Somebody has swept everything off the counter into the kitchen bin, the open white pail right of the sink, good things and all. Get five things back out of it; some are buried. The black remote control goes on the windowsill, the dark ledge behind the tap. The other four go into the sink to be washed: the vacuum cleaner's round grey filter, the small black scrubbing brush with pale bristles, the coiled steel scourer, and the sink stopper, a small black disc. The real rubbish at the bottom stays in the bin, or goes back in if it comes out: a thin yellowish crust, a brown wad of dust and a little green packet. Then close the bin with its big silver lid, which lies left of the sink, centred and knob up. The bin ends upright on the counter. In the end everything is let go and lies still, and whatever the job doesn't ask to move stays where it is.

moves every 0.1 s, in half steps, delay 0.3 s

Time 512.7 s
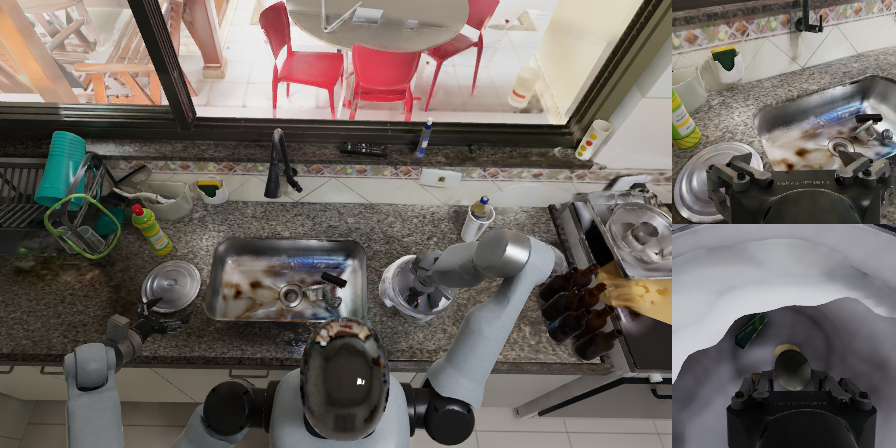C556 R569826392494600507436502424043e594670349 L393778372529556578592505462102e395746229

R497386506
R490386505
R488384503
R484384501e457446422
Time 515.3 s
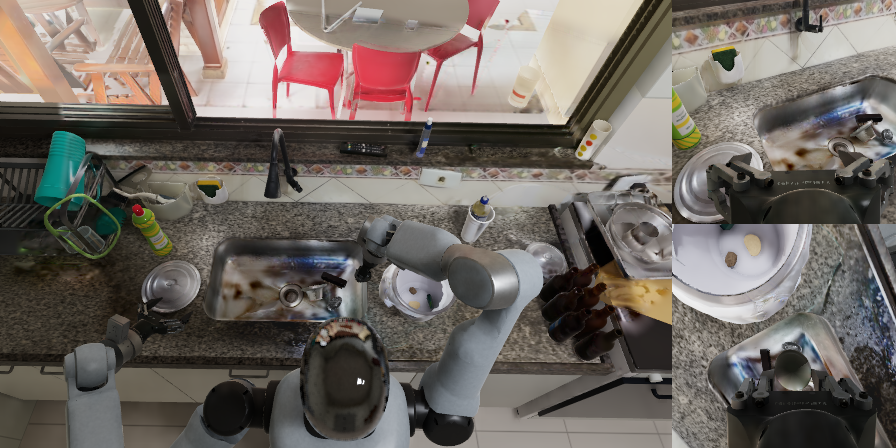C556 R523782395488598514448506415043e572649329 L393778372529556578592505462102e395746229

R430528506504492504490e497532553
R434534506504490504490e507540560
R434538502503490506490
R436540504502490504490
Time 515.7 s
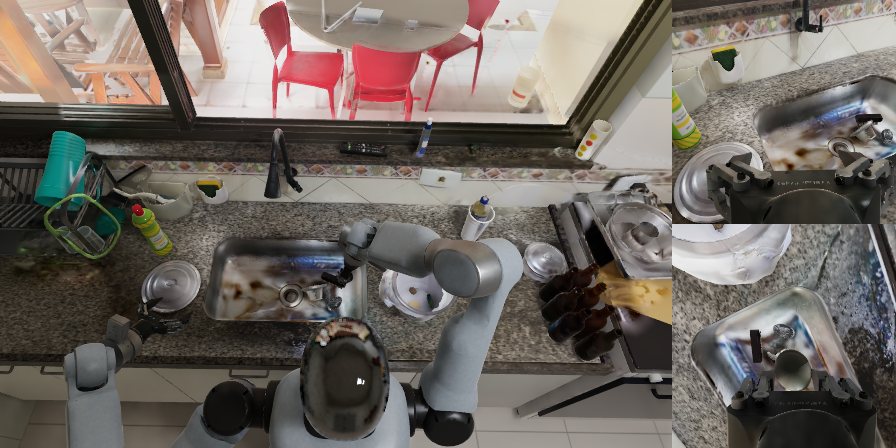C556 R510786396486598515453507412043e567652336 L393778372529556578592505462102e395746229

R440546505502490504490e493548559
R444548507504492504490e506558566
R450554500503492506490
R452556500502490504490
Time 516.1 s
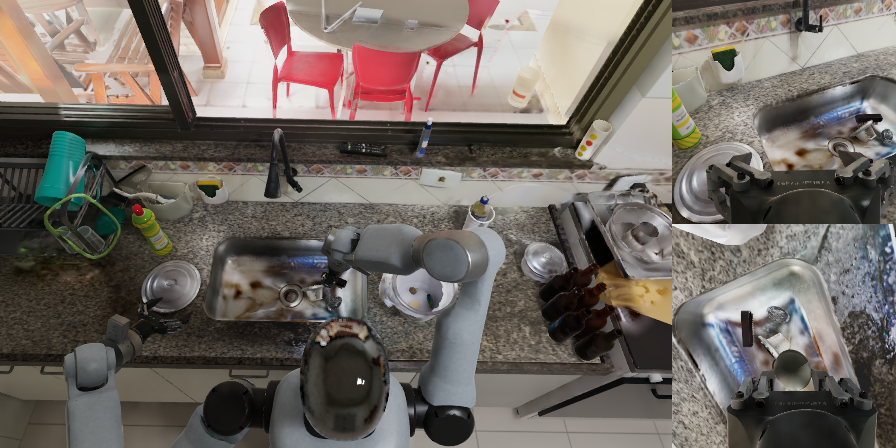C556 R498794397483597517459509409043e565659346 L393778372529556578592505462102e395746229

R460562502502492504490e497564556
R462562503504492504490e507574560
R466566497500494504490
R468564499500494504490
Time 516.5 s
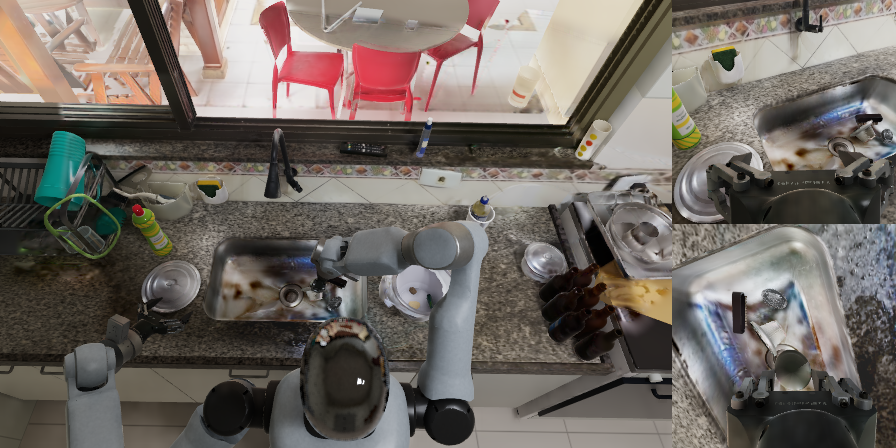C556 R489805398480596518465511407043e563670357 L393778372529556578592505462102e395746229

R470566503502494504490e502576544
R474568502502494502490e510586545
R472568497500494504490
R472566500502494504490
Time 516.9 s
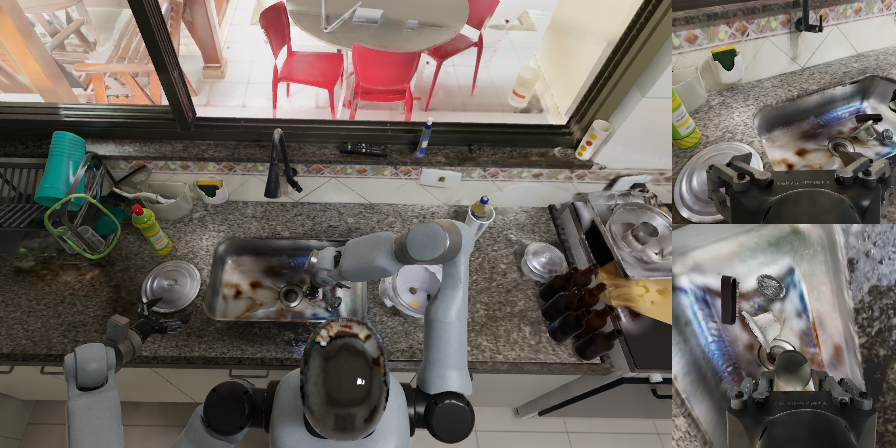C556 R483816398477595519469511406043e562681366 L393778372529556578592505462102e395746229

R474568502502494504490e505588530
R472568500502494504490e508594527
R474568502502496504490
R476568500500496502490
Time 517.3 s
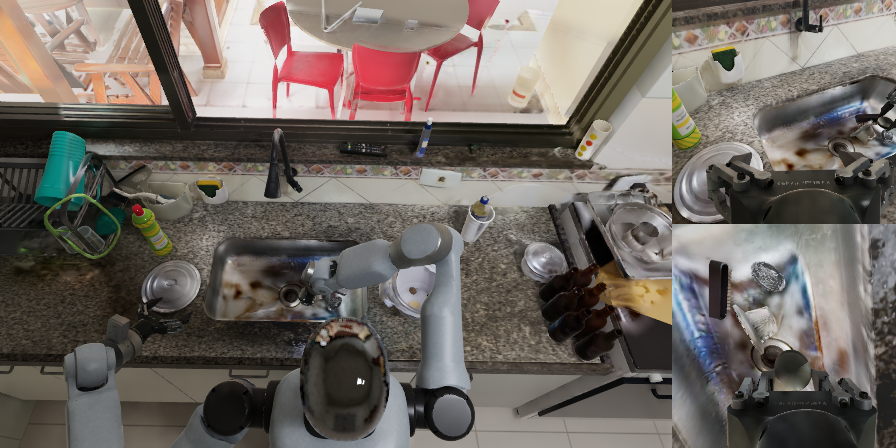C556 R478832399474594520475514404043e562699374 L393778372529556578592505462102e395746229

R478568502500496502490e501586512
R480570502e503588508
R486564501500500502490
R490554503
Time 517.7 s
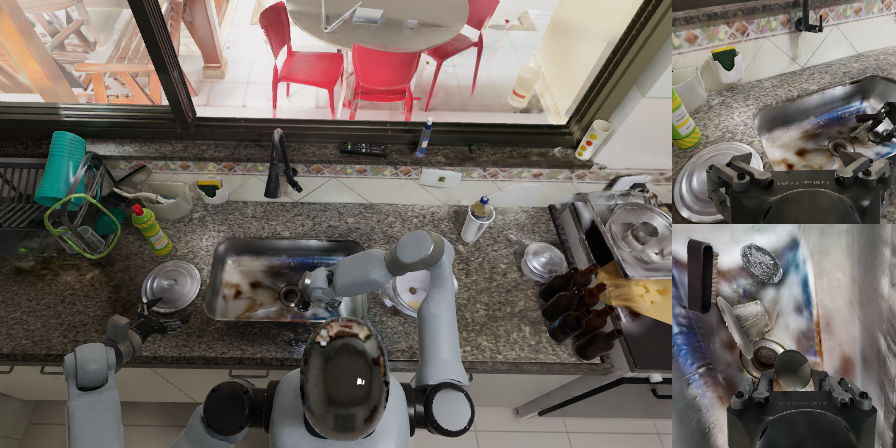C556 R473845400472594521479516403043e562715378 L393778372529556578592505462102e395746229

R490544501
R492524501
R494518503
R494518505
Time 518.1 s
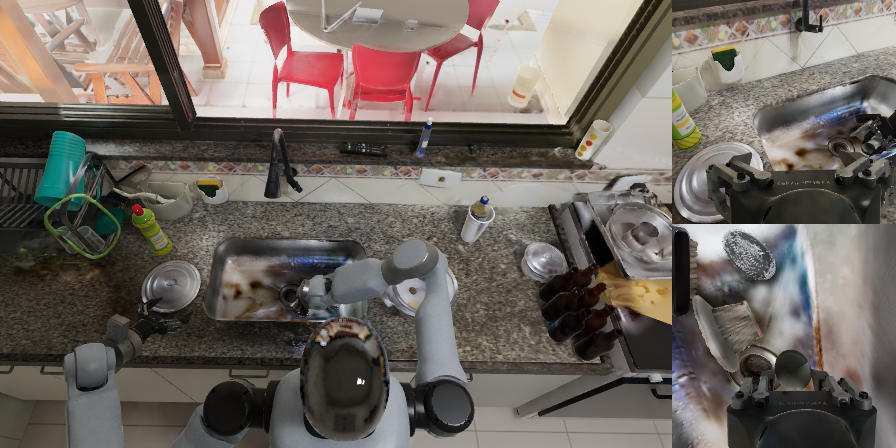C556 R471857399471593521480516403043e562729379 L393778372529556578592505462102e395746229

R496522500
R494518501
R494514503
R496512500
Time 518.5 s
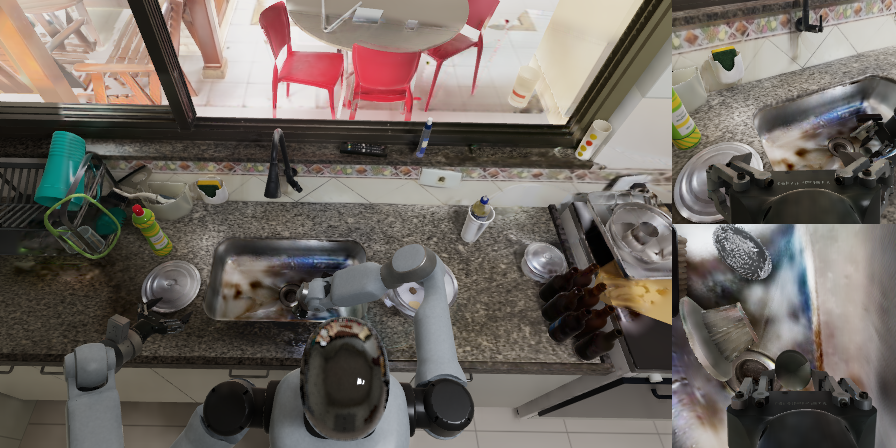C556 R470862400471593521480516403043e562735379 L393778372529556578592505462102e395746229

R496512500
R496512500
R496510502
R498506502
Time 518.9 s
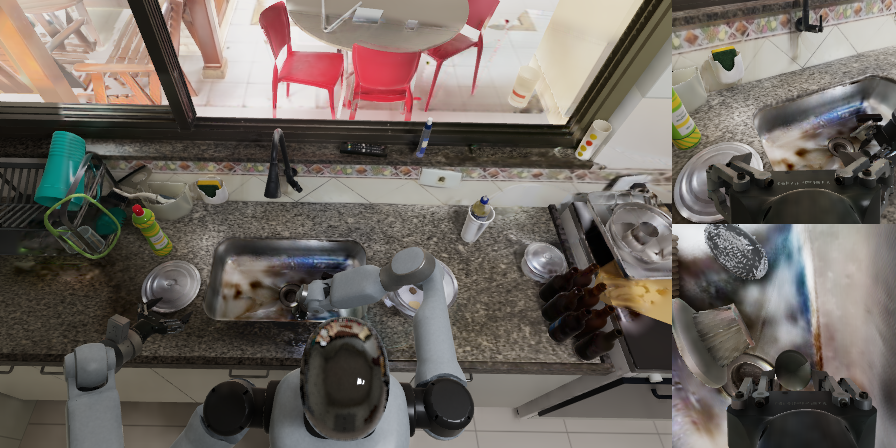C556 R470865400471593521480516403043e562739378 L393778372529556578592505462102e395746229

hold
hold
hold
R498498502500500502518
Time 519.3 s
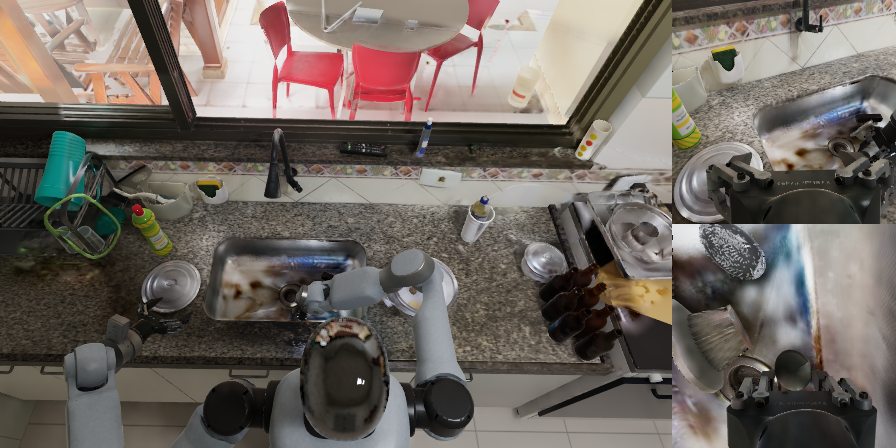C556 R469867400471593521480516403043e562741378 L393778372529556578592505462102e395746229

R498498500500498502518
R500500500500500500516
R500500500500500500506
hold
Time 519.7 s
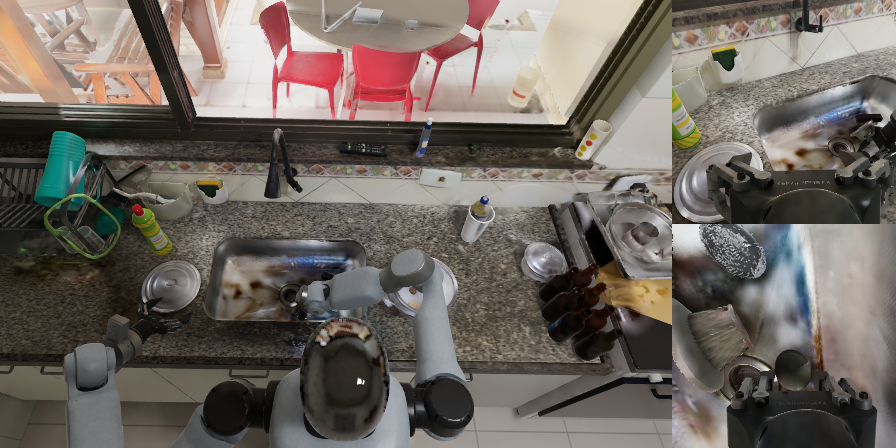C556 R469867400471593521480516403049e562741378 L393778372529556578592505462102e395746229

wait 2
R513456491
R528410481
R541386484e539382505
R547390482500498498500e534374497
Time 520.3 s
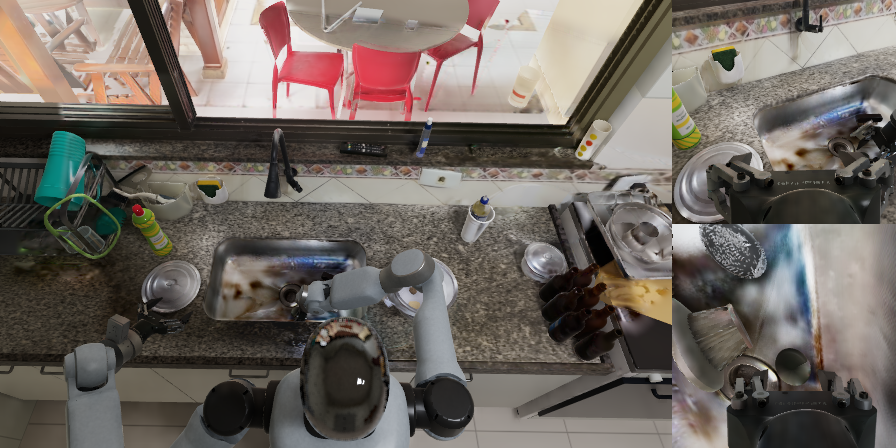C556 R470865399471593521480515403059e563738378 L393778372529556578592505462102e395746229

R563396490501498494500
R570400492499500494500
R568400492e549386469
R566400494498500496500e538376458
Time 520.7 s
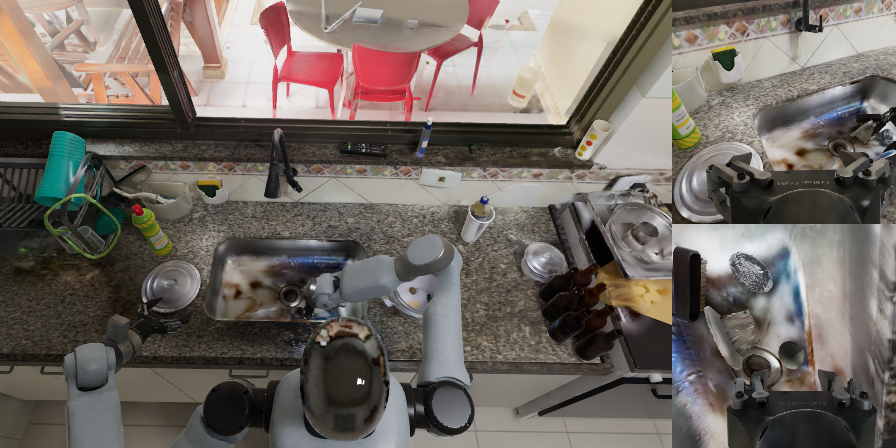C556 R476847396471593520480515403059e570722378 L393778372529556578592505462102e395746229

R570400496499498494500
R572400498499500494500
R572402494499500494500e534384429
R568400496e519376418
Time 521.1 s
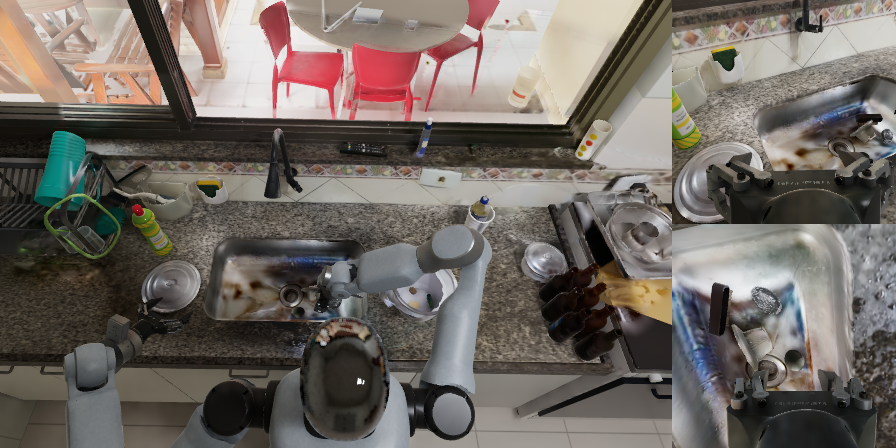C556 R491825394474595518481514403059e581698371 L393778372529556578592505462102e395746229

R572400500501500494500
R572402498499502494500
R568402498499502494500e515408398
R568400498e498402386
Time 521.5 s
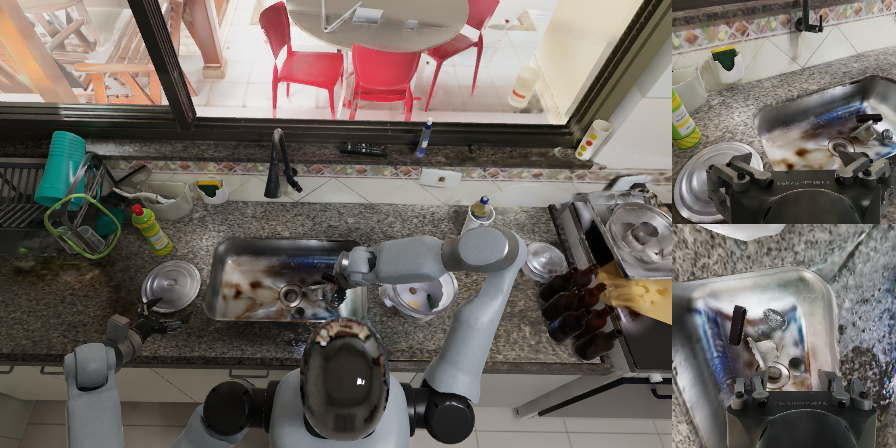C556 R505805392477596517482513403059e589676357 L393778372529556578592505462102e395746229

R575398503501500494500
R574402499499502494500
R543440504e494460432
R513476507e477472468
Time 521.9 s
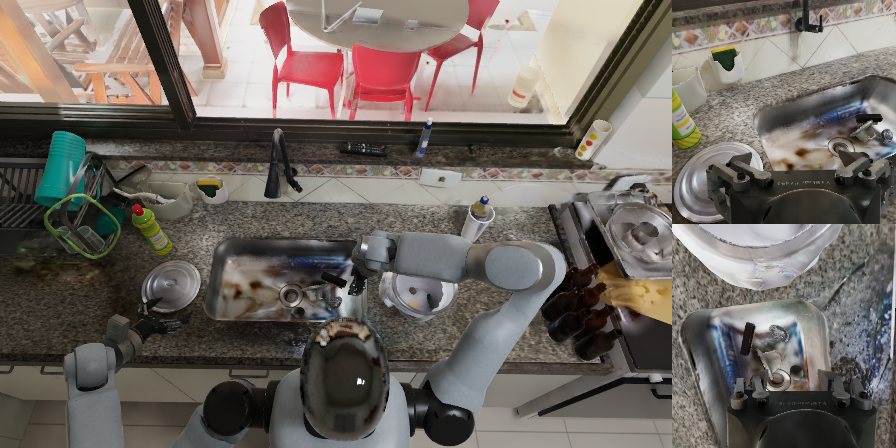C556 R519786390481597515482511402059e593660338 L393778372529556578592505462102e395746229

R506500501
hold
hold
hold
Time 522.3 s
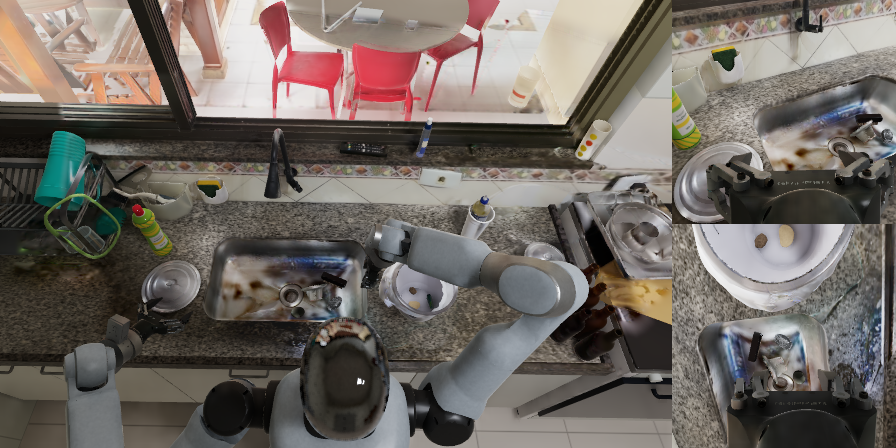C556 R526776391482597515481512402059e594654326 L393778372529556578592505462102e395746229

R511494509502500500500e503498494
R537480529506502501500e516498478
R573462556512504503500e532498457
R613444574518508502500e549500437
R649434573520510502500e559504420
R678432560520508500500e566512410
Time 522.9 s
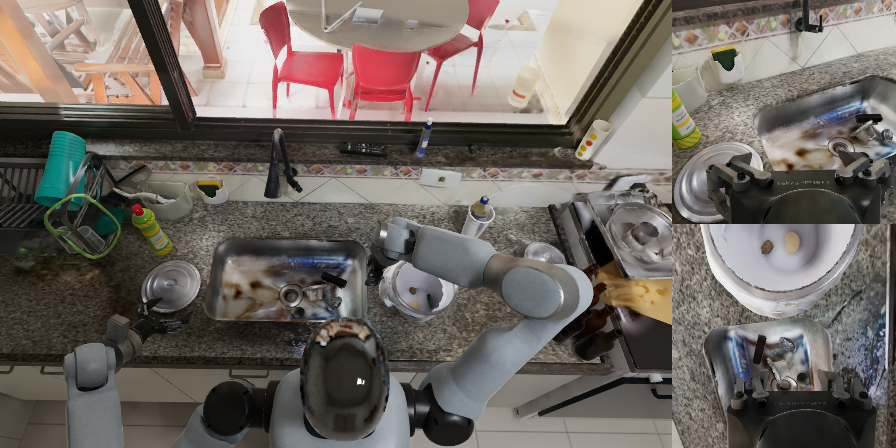C556 R531774394482597518482514403059e596653323 L393778372529556578592505462102e395746229

R704442538518508498500e570522403
R716458509512508497500e572532403
R717482477504508496500e570544407
R703506454500506496500e565550416
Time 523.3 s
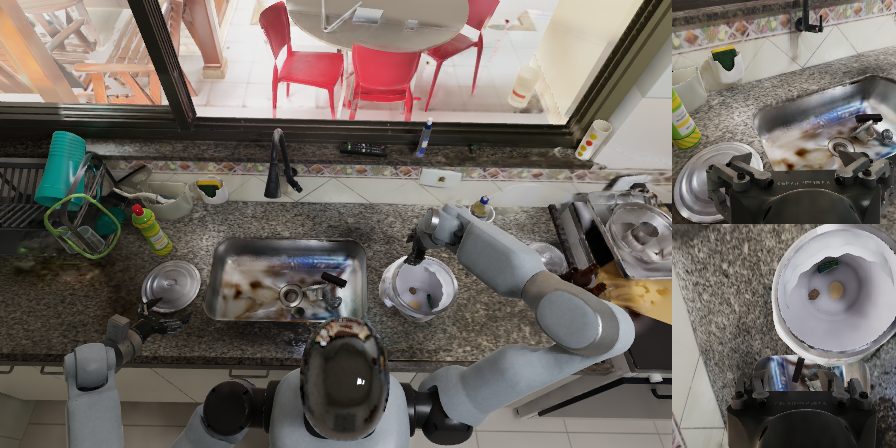C556 R563762406484594531479527406059e608655307 L393778372529556578592505462102e395746229

R681526436496502496500e558554425
R652540426490500497500e551554439
R618546429490500497500e542550454
R583540444492500499500e531540467
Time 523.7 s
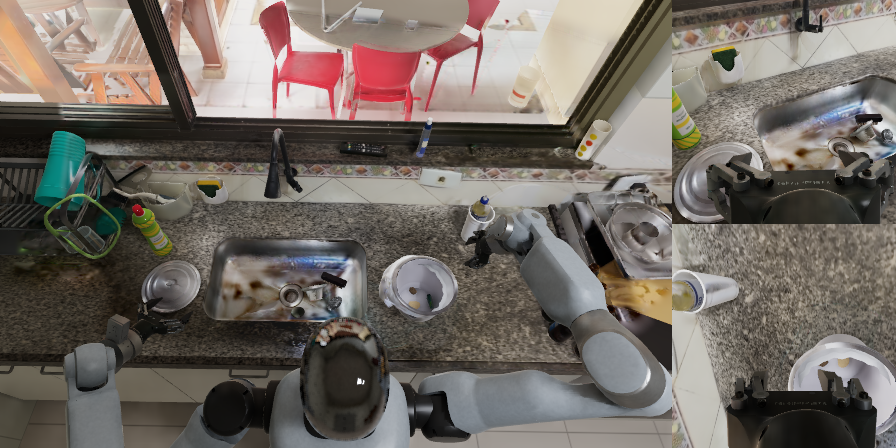C556 R605760400489594533478530407059e621663290 L393778372529556578592505462102e395746229

R547526464494500501500e518526480
R519510488e507510493
R504500500
hold
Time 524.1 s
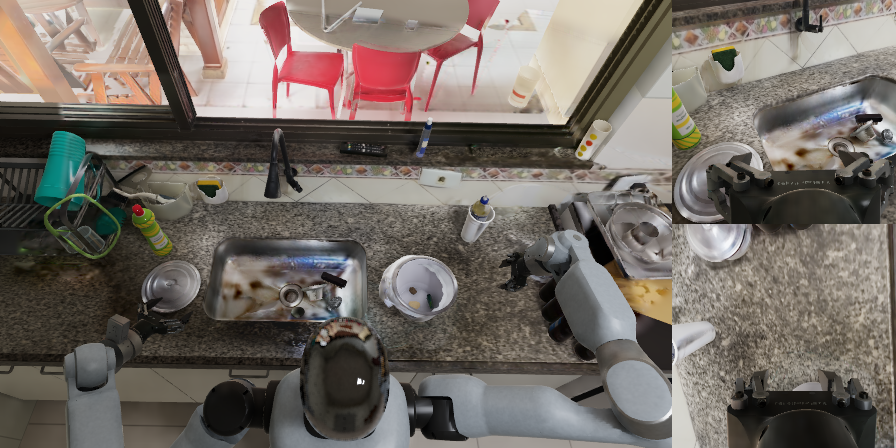C556 R627769387491596526480523405059e628672281 L393778372529556578592505462102e395746229

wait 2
L493506509e491498507
L475522530500500496500e468494527
L451548559499500492500e441486555
L427576581495500492500e423480581
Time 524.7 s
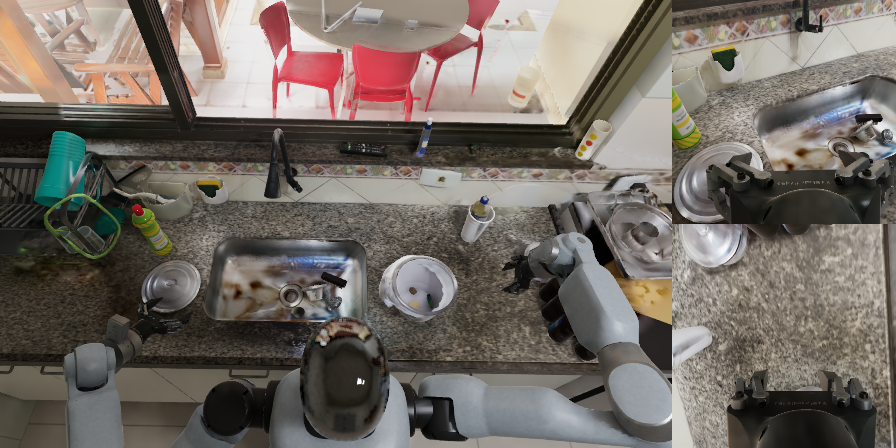C556 R628770386491596525480523405059e629673280 L393778372529556578592505462102e394746230

L412604590491498495500e415474602
L402618591488494499500e420470612
L399624581486492505500e432468614
L404612569487492509500e447470607
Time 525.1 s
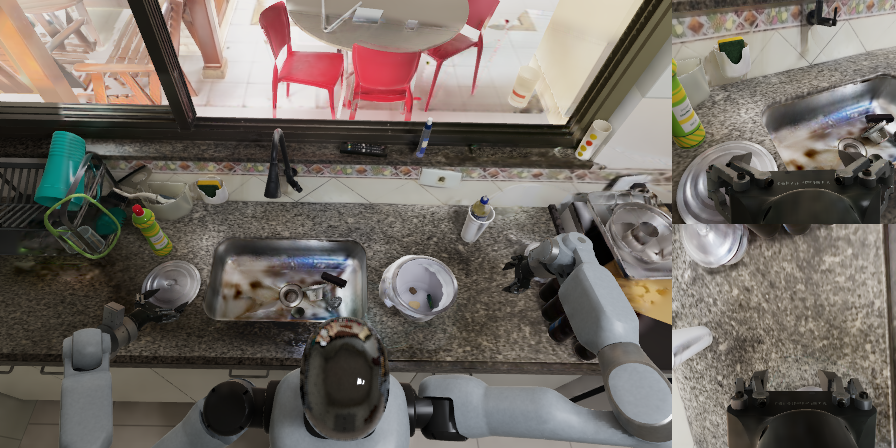C556 R628769386491596525480523405059e629673280 L383789385532556576592500461102e383743242

L418590547489494511500e464476588
L442554527493496509500e481486554
L473522508e494494521
L492504503
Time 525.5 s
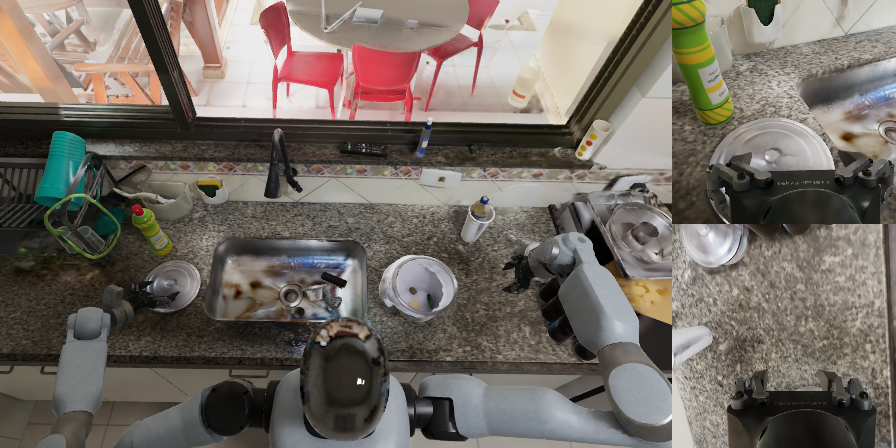C556 R628769386491596525480523405059e629673280 L368809400528563573593500464102e370738262

hold
hold
hold
hold
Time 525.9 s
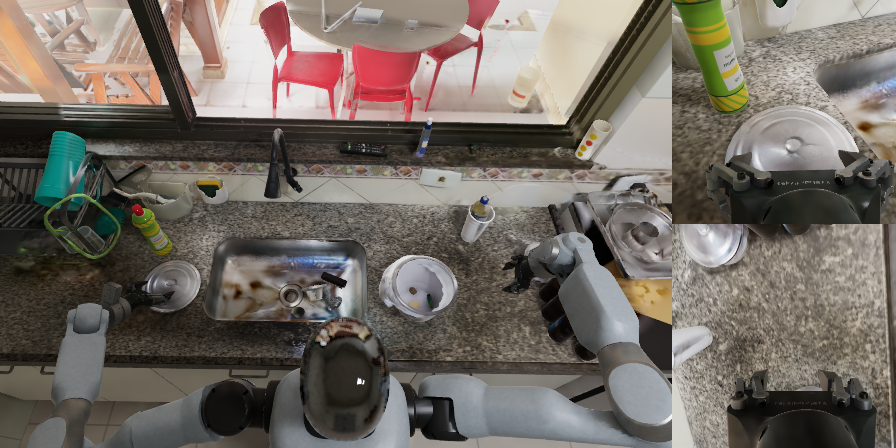C556 R628769386491596525480523405059e629673280 L361816403524566571594502466102e368736269

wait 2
L500506504502500500460
L503512508502500500460
L503516510500500500460
L503512512500500500469
L503510510500500500481
L503508506500500500491
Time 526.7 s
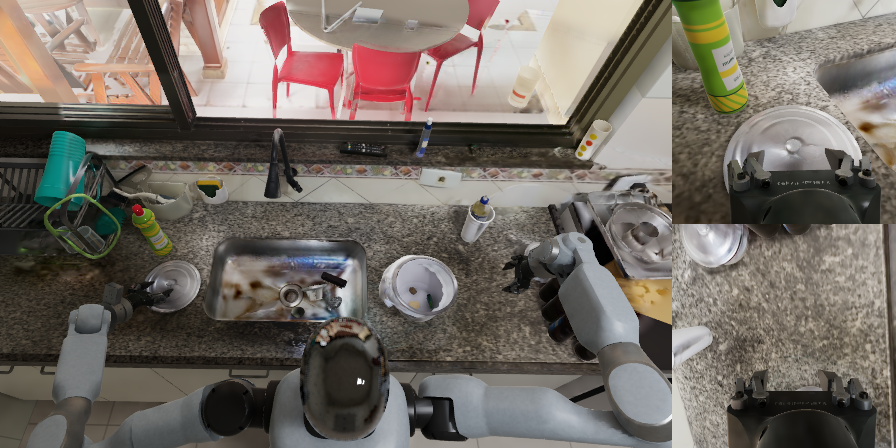C556 R628769386491596525480523405059e629673280 L361818404524565572594503465067e367736270

L501506506
L501506506
L501506506
L503506506
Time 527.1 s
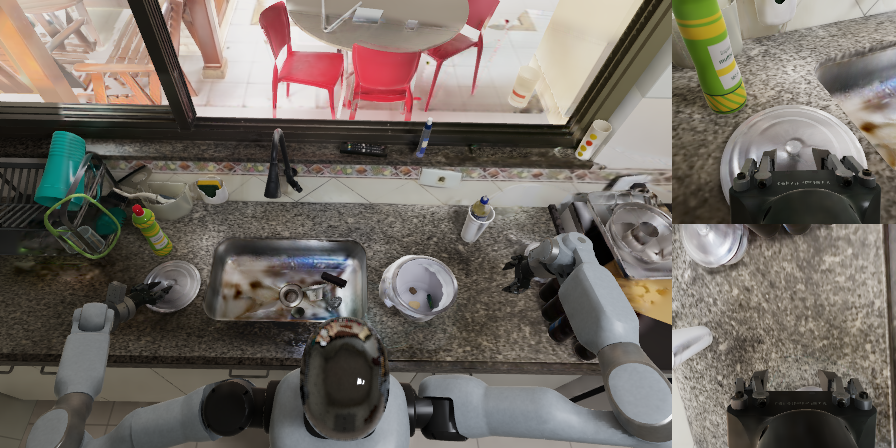C556 R628769386491596525480523405059e629673280 L362820406525565572594503465043e367735272

L503506506
L503506506
L501506506
L501506508
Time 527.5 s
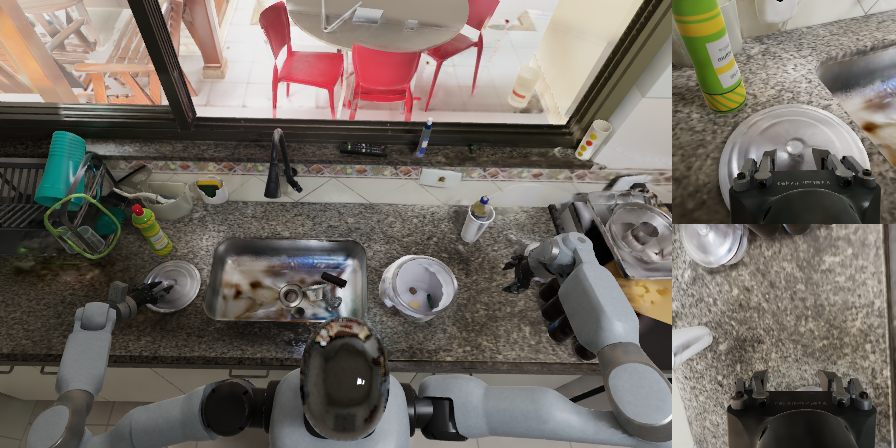C556 R628769386491596525480523405059e629673280 L362821407524565572594503465043e366735274

L501506508
L503506506
L503506506
L503506506
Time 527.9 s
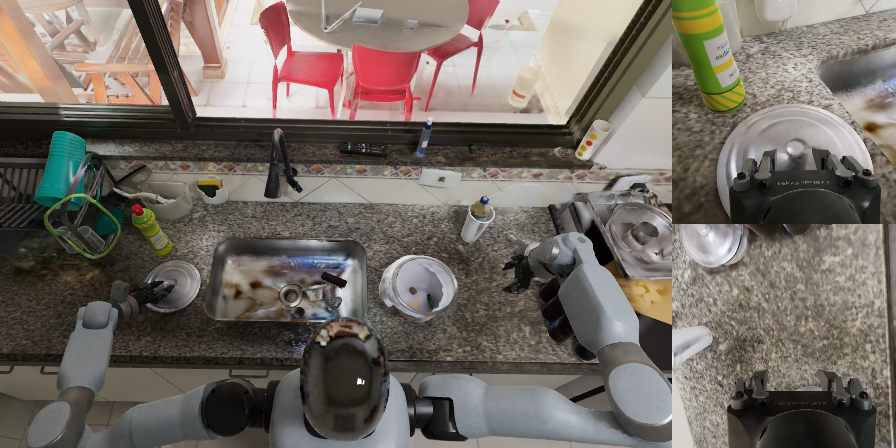C556 R628769386491596525480523405059e629673280 L362822408525565572594503465043e366735275

L500502504
hold
hold
hold
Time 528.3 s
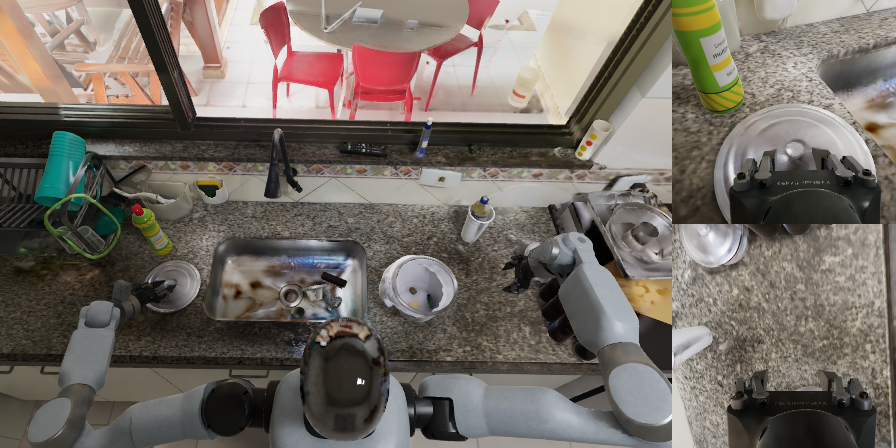C556 R628769386491596525480523405059e629673280 L363824409525565572594503465043e366734277

L500498502500502500460
L500500500500502500460
L500500500500500500469
L500500498500500500480
L500500498500500500480
